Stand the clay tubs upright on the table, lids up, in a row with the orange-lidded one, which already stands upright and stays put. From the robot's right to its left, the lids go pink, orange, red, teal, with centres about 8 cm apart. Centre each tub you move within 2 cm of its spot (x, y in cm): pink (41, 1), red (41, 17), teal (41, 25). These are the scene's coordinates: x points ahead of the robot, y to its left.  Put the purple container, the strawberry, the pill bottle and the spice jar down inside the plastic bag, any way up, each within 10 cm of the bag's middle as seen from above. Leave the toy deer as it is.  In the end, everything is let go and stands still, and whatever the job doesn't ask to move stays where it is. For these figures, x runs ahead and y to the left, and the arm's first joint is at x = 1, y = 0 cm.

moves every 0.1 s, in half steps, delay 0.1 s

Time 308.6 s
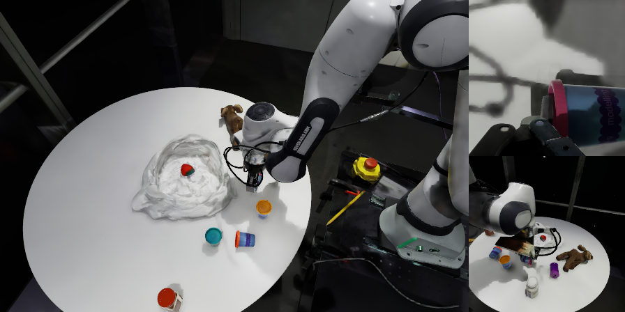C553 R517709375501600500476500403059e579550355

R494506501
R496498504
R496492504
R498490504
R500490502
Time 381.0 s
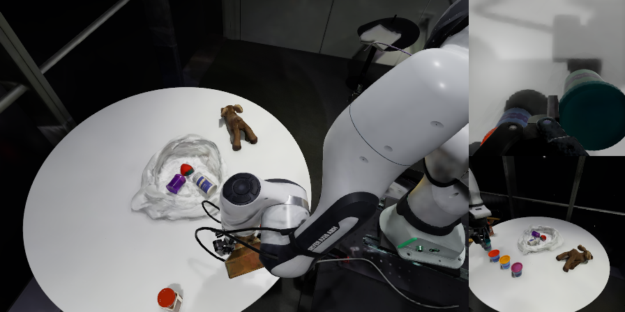C553 R506698313501600499405500469051e581545316

R522532500
R514526499
R510522499
R508512501
R506504499
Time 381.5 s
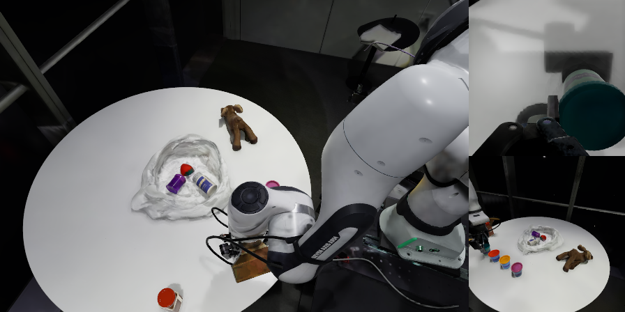C553 R509703313501600500405501470051e579547314

R504498498
R504496498
R504496498
R504496498
R504496498
R504496498
R504496498
R504496498
R504496500
R504496500
R504496500
R504494500498500500522
R504494500498500500522
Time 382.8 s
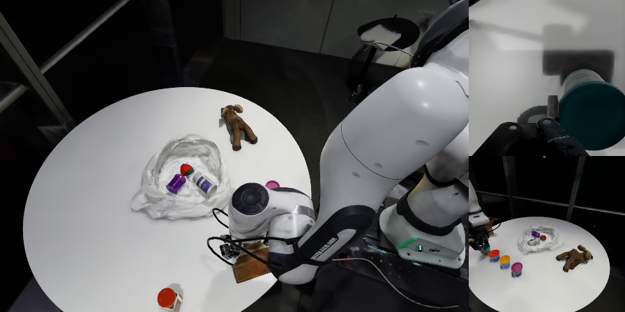C553 R510704313500600500405500470051e579548314

R504492500500500500522
R504492500500500500515
R506482501500500500505
R506472501
R495442494
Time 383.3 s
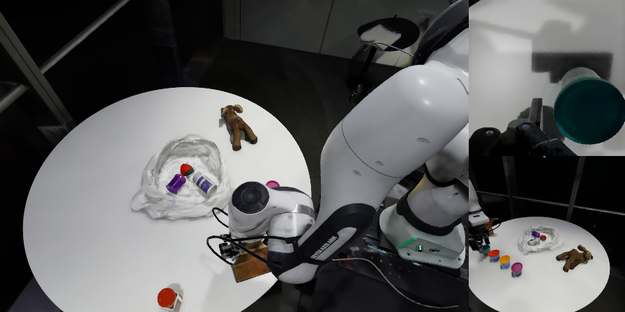C553 R509703313500600500404500470073e580547315

R483414487500498500500
R455392468502478498500
R426380450502458496500
R399386437504440496500
R383398434504428496500
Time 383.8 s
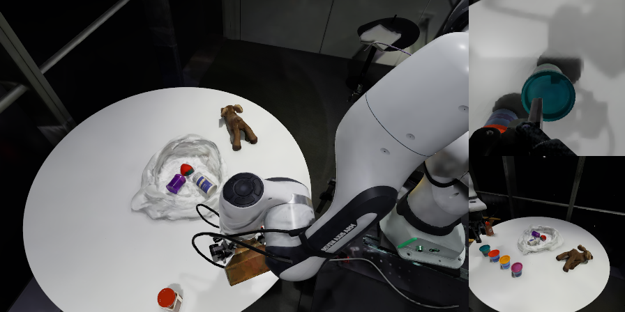C553 R502688307498600497408497461073e586542317

R373416431506420495500
R369432431508418495500
R365450434510418495500
R361464436510418495500
R368486443510430495500
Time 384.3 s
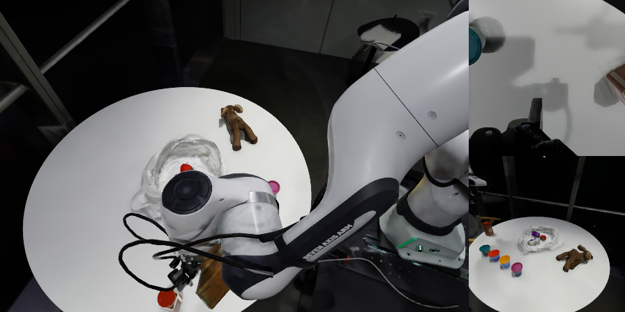C553 R481669291497600495436495424073e584544316

R374500449510442495500
R399532465510462495500
R420556477510476495500
R449566492510486495500
R468564501510490495500
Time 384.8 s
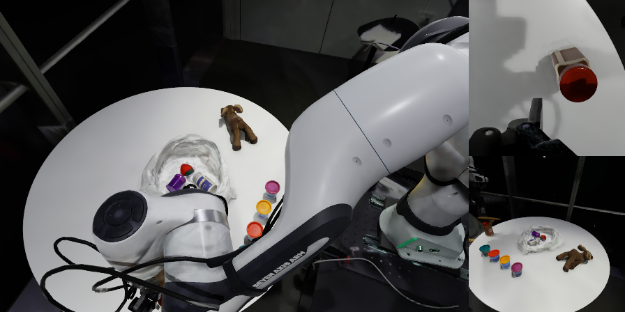C553 R464667281498600495458495409073e573554312

R481544506510492495500
R485526507508494497500
R487514507508494497500
R489510509508494497500
R491512509508494497500
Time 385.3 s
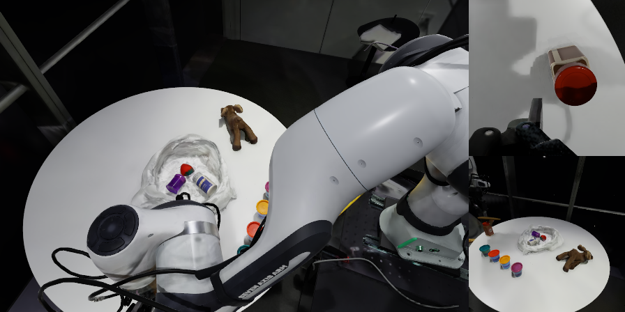C553 R461672280499600496459496409073e569558310

R493514509508494497500
R495516510508494497500
R495516510508494497500
R495516510508494497500
R495516510508494497500
R495516510508494497500
R495514508506494497500
R496510506504496496500
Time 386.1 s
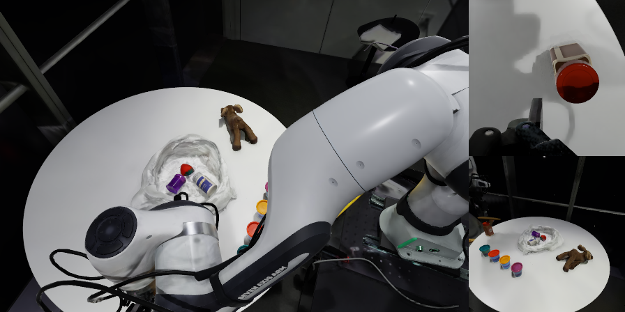C553 R461673281499600498461498408073e568559310

R496506504
hold
hold
hold
hold
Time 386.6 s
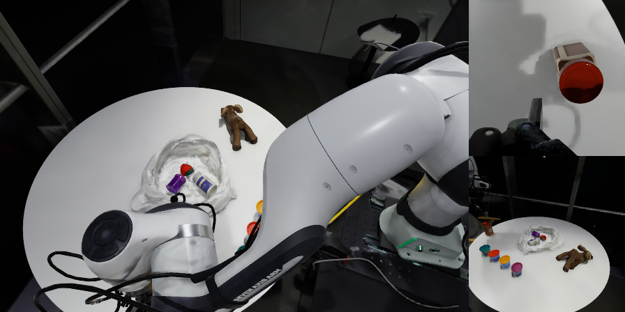C553 R460674282500600499461499408073e567560310

hold
hold
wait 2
R500512500
R498522498
R496546498
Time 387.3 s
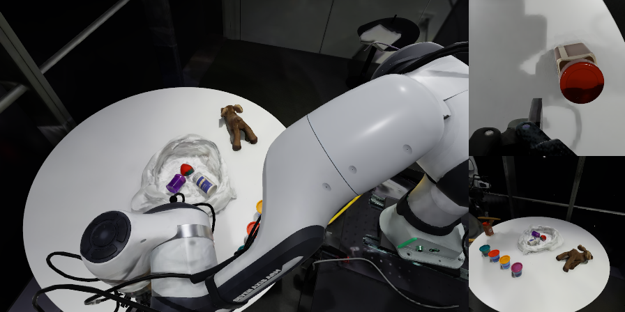C553 R461675282501600500462500408073e567561310

R490564495
R488574495
R484574495
R486564495
R486550495499500506500
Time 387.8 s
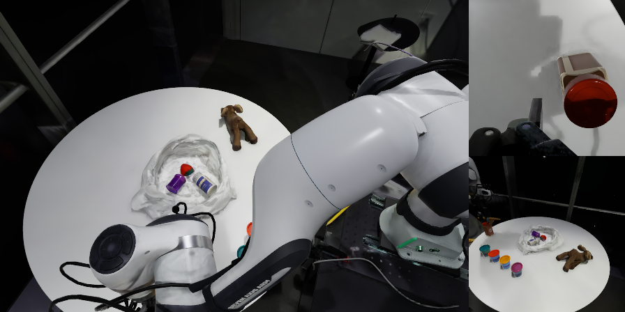C553 R461686282503600500462501407073e563565309

R486530495498502506500
R486514495498502506500
R488504497498502506500
R488500497498502506500
R490502495498502506500
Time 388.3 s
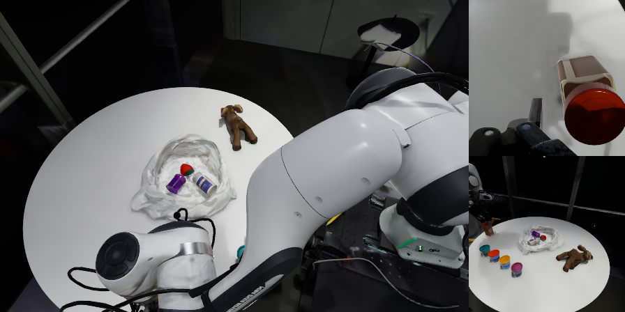C553 R461691282503600501462502407073e561569308

R492504495
R492504495498502506460
R492506495498502506460
R492504495498502504460
R494504498498502504460
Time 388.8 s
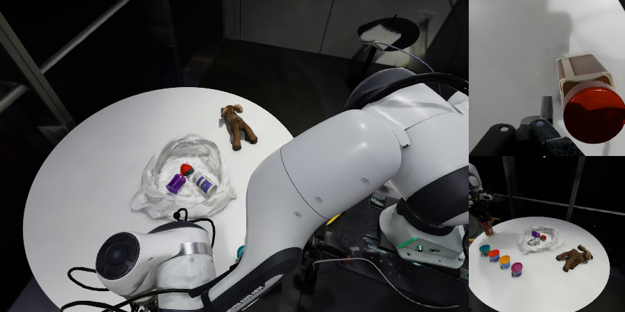C553 R460691282502600500462501407054e561569308

R492502497498502504460
R494502498498502504460
R494502498498502504460
R494502498498502504460
R494502498
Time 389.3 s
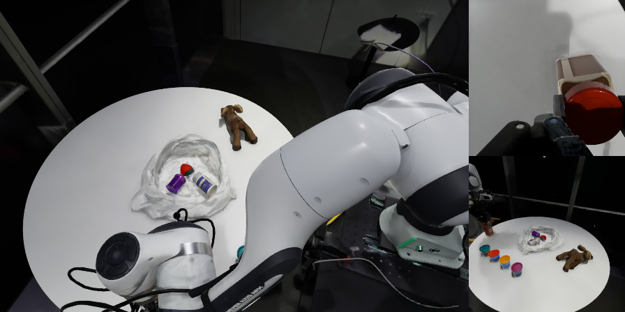C553 R460691282502600500462501407044e561569308

R494502498
R494502498
R494502498
R496502498
R500504496
R502504496
R502504496
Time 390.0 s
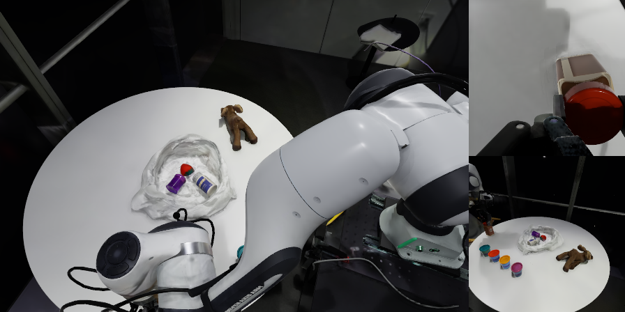C553 R459691282501600500462500408044e561569309

R502504496
R502502496
R502502496
R502502496
R502502498
R502488498
R502474498
R504452528
R505428557
R507418607
R516414648
R527424677
R536434690
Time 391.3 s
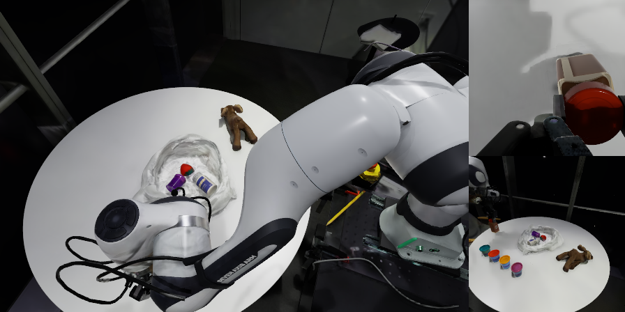C553 R455684295498600499460498408044e562565314

R541446684502496494490
R543452676501496494490
R541460662501496494490
R537464652
R535472637
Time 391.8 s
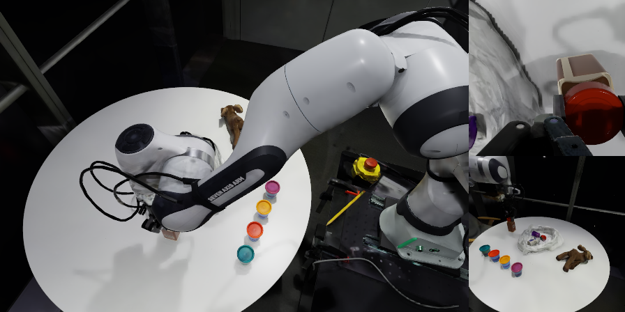C553 R456679330498600500460499408044e564559327

R533476627
R531486611
R530492601
R525506582
R522520570
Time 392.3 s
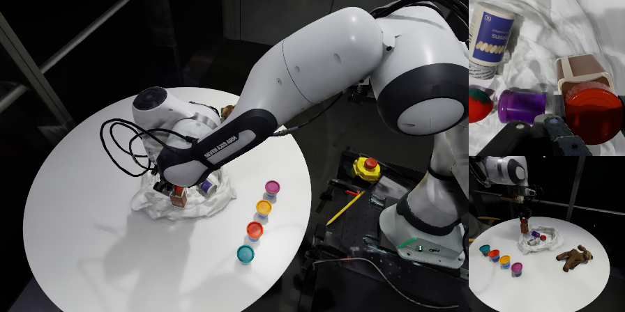C553 R459679355499600501461500408044e565559335

R516534546
R510544527
R501542510
R498536502
R496522498
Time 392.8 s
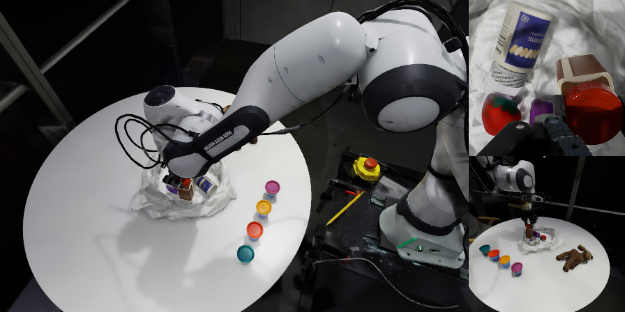C553 R462687364501600500461501408044e562561339

R494512498
R492498497
R492492495
R492492495
R492492495
R494492498
R494492498
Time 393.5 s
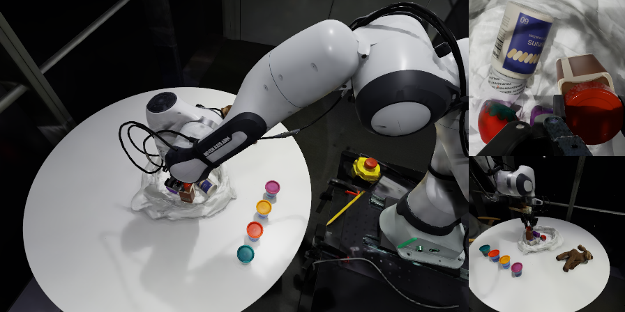C553 R462690364501600500461501408044e561563339

R494492498
R496492498
R496492498
R496492498
R496492498
R496492498
R496494498
R500494500
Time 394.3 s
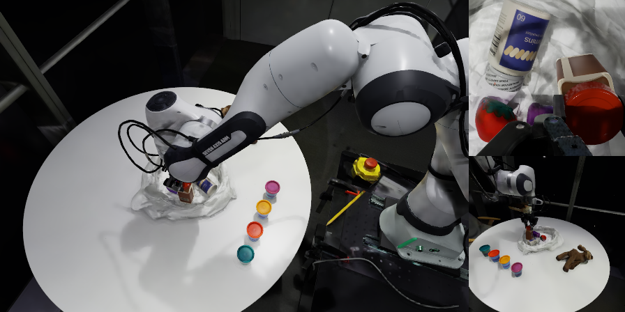C553 R461690363500600500462500408044e561563339

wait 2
R504498500
R504498500
R504498500
R504498500
R504498500
R504498500
R504498500
R504498500500500500522
R502496500500500500522
R502496500500500500522
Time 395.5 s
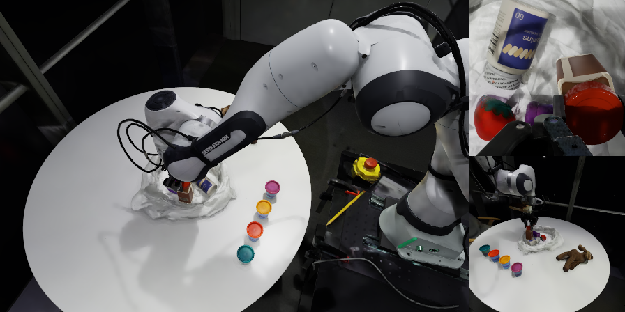C553 R461689363500600499462499408047e561563339

R504496500500500500514
R506488501
R508480501
R510450501
R510422501
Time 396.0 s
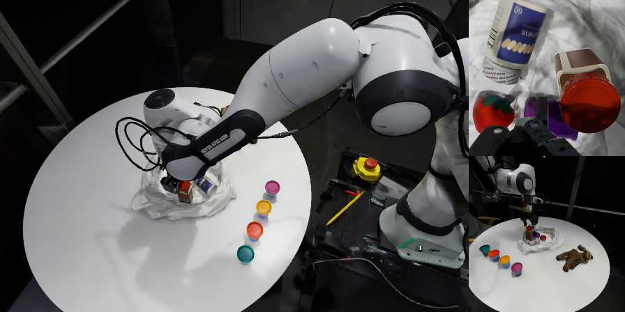C553 R460688363500600499462499408066e562563339

R512388501
R514362501
R516360501502500498523
R520368504504500498523
R520394506506500497520
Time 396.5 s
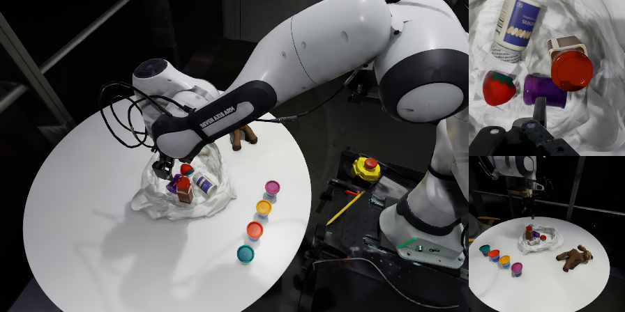C553 R458667362499600497462497408073e567556339

R519418508506500497510
R517454509508502497500
R515482511508502497500
R515500513508502497500
R515506513508502495500
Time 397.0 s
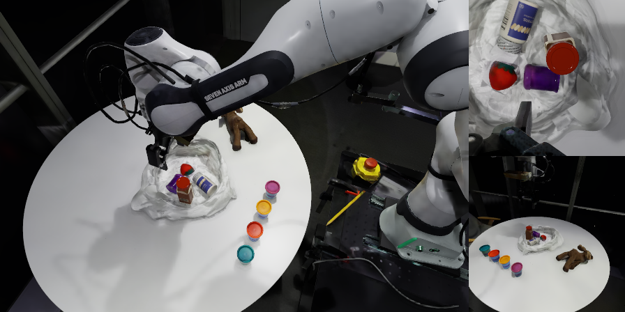C553 R459653362498600496463496407088e573551339

R513506513508502497500
R513506513508502497500
R511506513508502497500
R511506513508502497500
R511506513508502497500
R511506513508502497500
R511506513508502497500
R509506509506504497500
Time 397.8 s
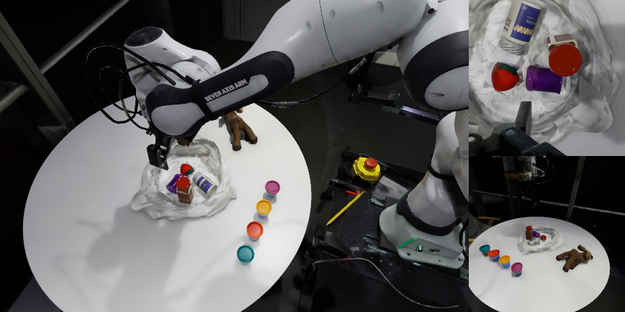C553 R460653362499600497463497407088e573551339

R508504505
R506504502
R504504502
R504504502
R504504500
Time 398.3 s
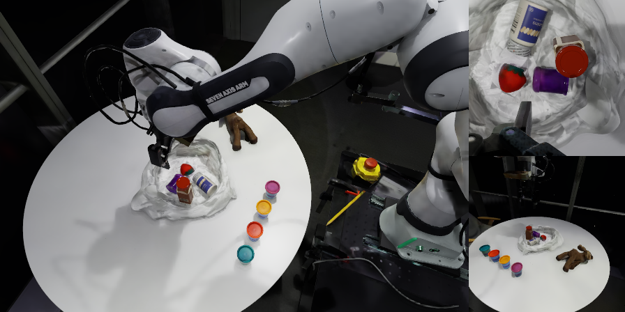C553 R460654363501600499462499408088e573551338

R504504500
R504504498
R504504498
R502504498
R502504500
R502504500
R502504500
R502504500
R502504500
R502504500
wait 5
